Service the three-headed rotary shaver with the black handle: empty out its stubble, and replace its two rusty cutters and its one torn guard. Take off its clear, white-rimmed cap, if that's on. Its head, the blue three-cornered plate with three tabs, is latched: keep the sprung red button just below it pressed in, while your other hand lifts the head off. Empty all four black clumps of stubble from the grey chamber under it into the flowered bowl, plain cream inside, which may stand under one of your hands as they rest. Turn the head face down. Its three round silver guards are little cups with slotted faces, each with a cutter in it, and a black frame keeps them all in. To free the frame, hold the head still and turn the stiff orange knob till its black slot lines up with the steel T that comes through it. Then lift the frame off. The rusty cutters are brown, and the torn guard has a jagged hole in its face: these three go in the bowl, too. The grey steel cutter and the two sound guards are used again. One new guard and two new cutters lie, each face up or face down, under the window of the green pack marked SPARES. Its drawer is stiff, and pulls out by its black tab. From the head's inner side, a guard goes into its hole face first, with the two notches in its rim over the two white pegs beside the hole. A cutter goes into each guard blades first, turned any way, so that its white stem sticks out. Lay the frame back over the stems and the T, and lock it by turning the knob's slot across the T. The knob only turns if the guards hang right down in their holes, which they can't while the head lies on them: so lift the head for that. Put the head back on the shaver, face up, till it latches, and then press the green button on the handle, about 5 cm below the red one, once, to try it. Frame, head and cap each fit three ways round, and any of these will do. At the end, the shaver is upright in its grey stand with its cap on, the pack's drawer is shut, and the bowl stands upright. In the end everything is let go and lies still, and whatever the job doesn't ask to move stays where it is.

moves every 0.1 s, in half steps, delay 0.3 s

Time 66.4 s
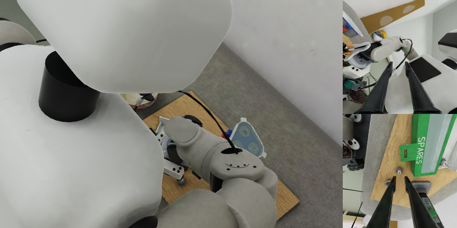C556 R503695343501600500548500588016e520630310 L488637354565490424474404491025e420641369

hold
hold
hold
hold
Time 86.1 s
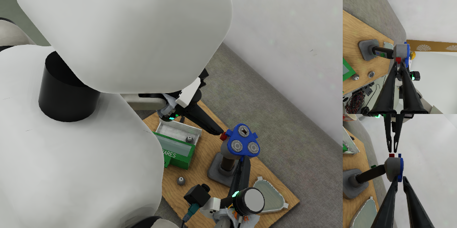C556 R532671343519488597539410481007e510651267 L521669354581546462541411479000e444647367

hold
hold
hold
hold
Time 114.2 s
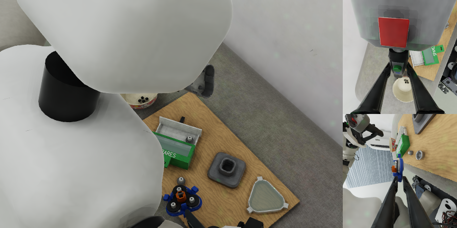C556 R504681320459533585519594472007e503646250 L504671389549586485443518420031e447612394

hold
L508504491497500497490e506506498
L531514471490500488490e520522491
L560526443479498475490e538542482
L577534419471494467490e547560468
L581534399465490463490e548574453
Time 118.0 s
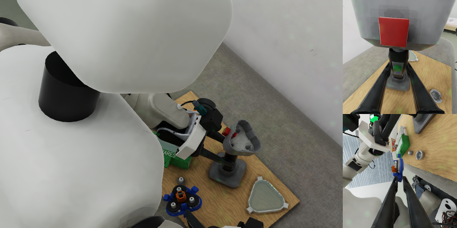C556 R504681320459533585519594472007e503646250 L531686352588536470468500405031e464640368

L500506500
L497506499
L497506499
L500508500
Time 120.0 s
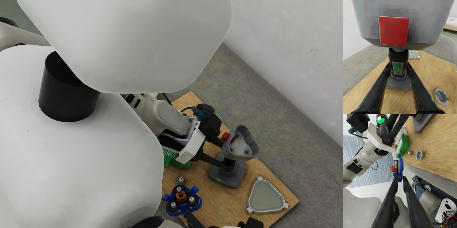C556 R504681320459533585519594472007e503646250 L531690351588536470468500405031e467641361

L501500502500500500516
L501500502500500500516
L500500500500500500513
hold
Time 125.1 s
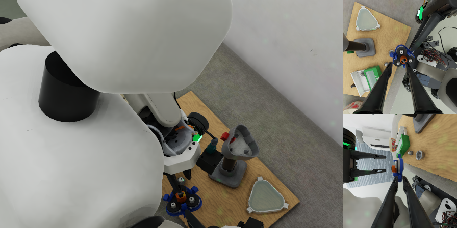C556 R504681320459533585519594472007e503646250 L503675332525592471444489418027e468626379

L496500495
L497500497503502503500
L497500497
L499500496
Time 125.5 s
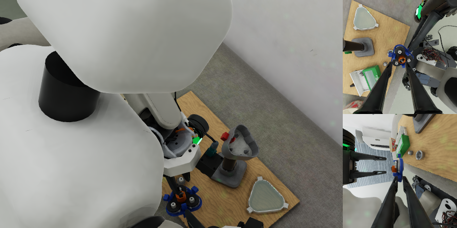C556 R504681320459533585519594472007e503646250 L503675331524593471444489418027e469626378

L499500496501500502500
hold
hold
hold
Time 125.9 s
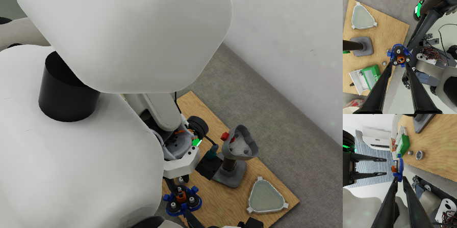C556 R504681320459533585519594472007e503646250 L502675331522594472443489418027e470626378

hold
L500502500501498497500
L497506499
L492508496501498497500
L494506495
L496506495
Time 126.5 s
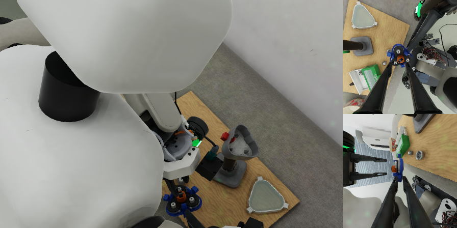C556 R504681320459533585519594472007e503646250 L502676330522594473444490418027e470627377

L499506496
L499508498
L501508497
L501508496
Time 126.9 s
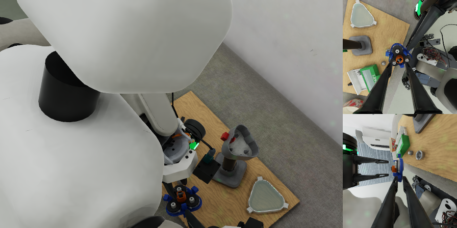C556 R504681320459533585519594472007e503646250 L501677330523594474445491417027e470627377

L499506496e492514494
L499504498e491514497
L499504498
L499506498
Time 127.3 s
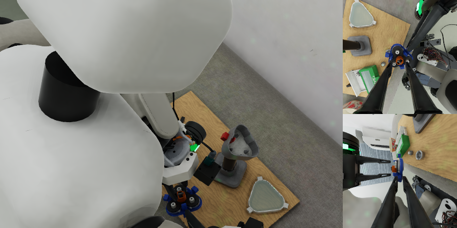C556 R504681320459533585519594472007e503646250 L502678330524594474445491417027e470628376

L501506497
L501506497
L499506498
L499506496
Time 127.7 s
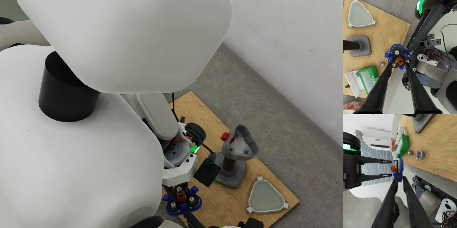C556 R504681320459533585519594472007e503646250 L502679329524594474445491417027e469630376

L499506496
L499506498
L499504498
L499502498500500500474
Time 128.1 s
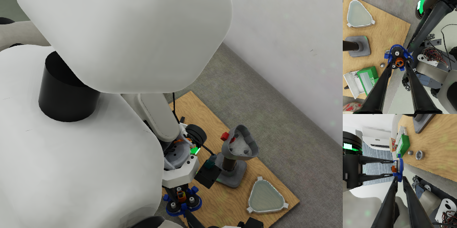C556 R504681320459533585519594472007e503646250 L502680329524594474445491417027e469630375

L499502498500500500474
L499502498500500500484
L498502501500500500484
L498502501500500500484
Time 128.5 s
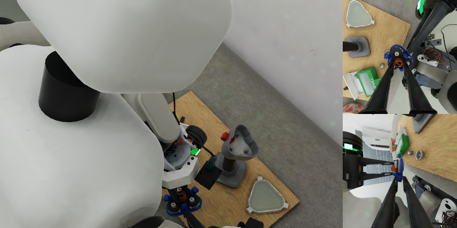C556 R504681320460534585519594472007e503646250 L502680329524594474445491417017e469630375

L498502501503516497490
L497502499508530491490
L500502500510536491490
L500502500510536491490
L500502500510536491490
L500502500508536491490
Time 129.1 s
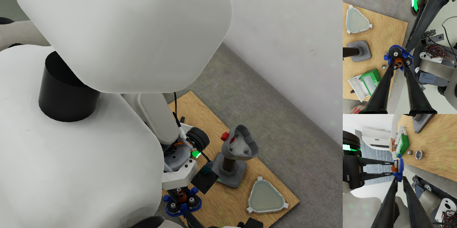C556 R504681320459534585519594472007e503646250 L502680329523594474433496426017e470629375

L500502500507536489490
L501500502509536489490
L499500503510536491490
L498500501510536491490
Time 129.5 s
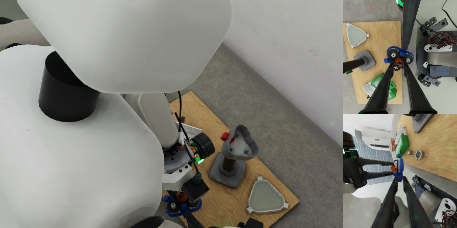C556 R504681320459534585519594472007e503646250 L503680329523594473416505446017e473626375

L500502500510534491490
L500502500510536491490
L500502500510536491490
L499500503510536491490
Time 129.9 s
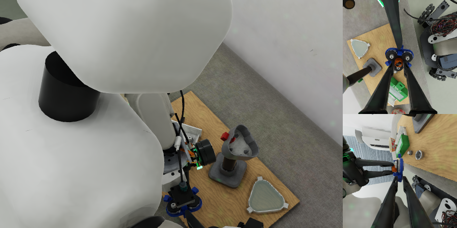C556 R504681320460534585519594472007e503646250 L503680329523594473406514470017e475624374

L499500503510536491490
L500502500510536491490
L500502500508536491490e503496497
L500502500508536491490e502498499
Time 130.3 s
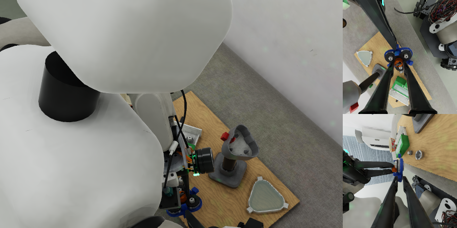C556 R504681320460534585519594472007e503646250 L503680328522594474403522497017e477621374

L500502500508534491490
L500500500509536489490
L498500501509536489490
L498500501510536491490
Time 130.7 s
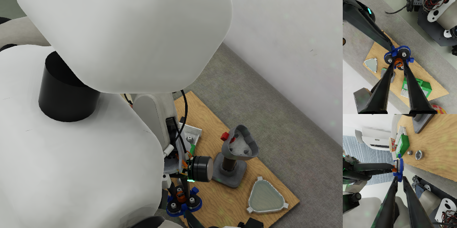C556 R504681320460534585519594472007e503646250 L504680328522594473407528525017e478619373

L500500500505520496490
hold
hold
hold
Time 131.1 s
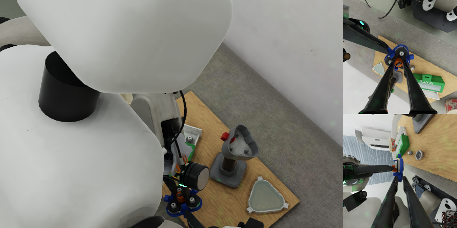C556 R504681320460534585519594472008e503646250 L504680328522594474418532548017e480617372

L499498503
L497494503
L495484506
L494476508
L495470510
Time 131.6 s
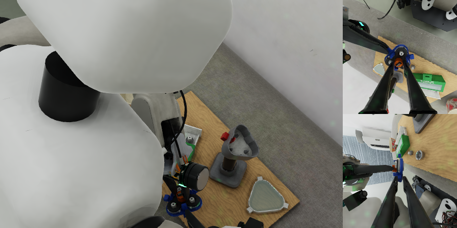C556 R504680320459533585519594472008e503646250 L504679328521594474419532549017e480616372

L493468511
L495482506
L501494502
hold
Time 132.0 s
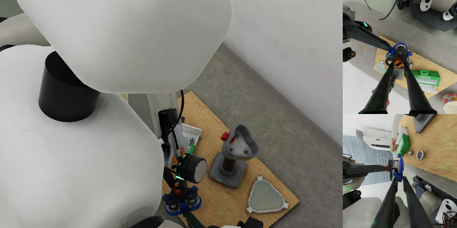C556 R504680320459533585519594473008e503646250 L502674330521594474419532549017e479613374

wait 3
L495498512501494502490
L493496523501488504490
L492496528501486504490
L492496528501488504490
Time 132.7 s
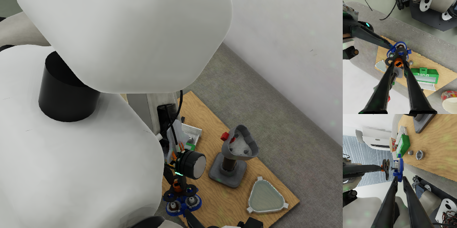C556 R504681320459533585519594472008e503646250 L502673331521594474418532548017e479612376

L495498518503492501490
L493502519503490503490
L491504524502486506490
L489504526502486506490
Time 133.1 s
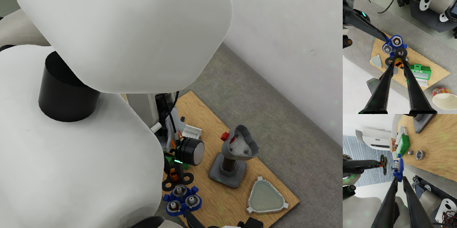C556 R504681320459533585519594472008e503646250 L501672336521595477414529541017e476610379

L489504526504486505490
L492504521503488503490
L490506522501486504490
L487508525502484506490
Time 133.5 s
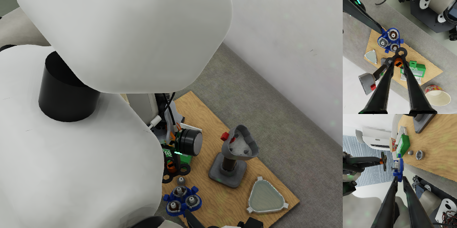C556 R504681320459533585519594472007e503646250 L499673341520596480409526533017e474610382

L485508526502484508490
L487508525502484508490
L489508518502488506490
L490508520503488503490
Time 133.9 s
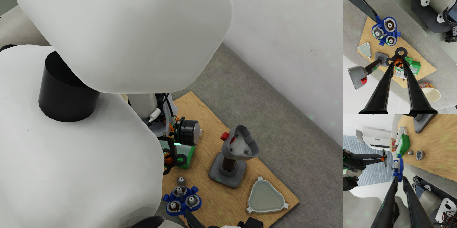C556 R504681320459533585519594472007e503646250 L497674347519597484405522522017e471610384

L486508523504486505490
L483510524502484508490
L484510524502484508490
L489508518501488504490
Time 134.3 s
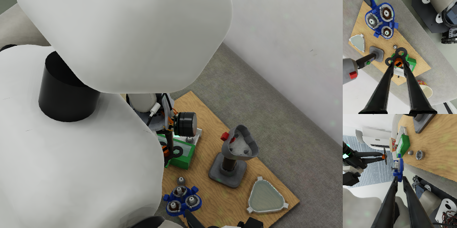C556 R504681320459533585519594472007e503646250 L495675351517598487403519514017e469610386

L487506519501488504490
L484508522502486506490
L483510524504484507490
L483510524504482507490
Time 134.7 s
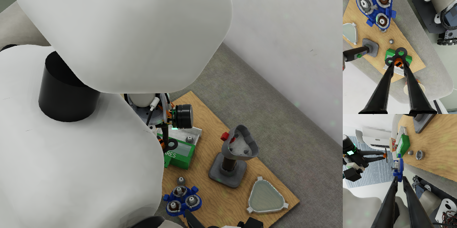C556 R504681320459533585519594472007e503646250 L493676355515598490401515505017e466610387

L486506517502488506490
L486508517502488506490
L483510520504486505490
L480512523504484505490
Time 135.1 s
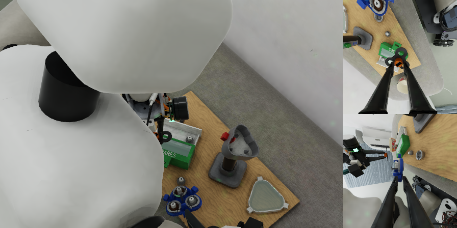C556 R504681320459533585519594472007e503646250 L490677360512599494401511494017e463610389

L479512521502484508490
L485508517502488506490
L484510516503488503490
L480516517504486505490
